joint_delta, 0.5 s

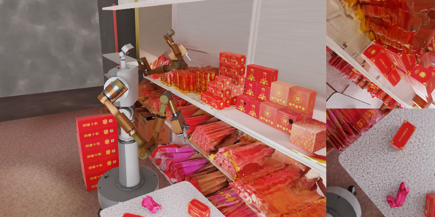R joints 134 -77 -61 -117 11 144 -6, 517 -466 464, 36 -1 -93, -3 -100 0, 84. L joints -25 108 -120 -117 103 147 -9, 449 425 761, 64 0 -77, 77 -1 64, 84. Base. Camera 598 -1774 1127, -15 93 -34, 99 16 0

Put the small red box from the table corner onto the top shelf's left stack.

B523493528
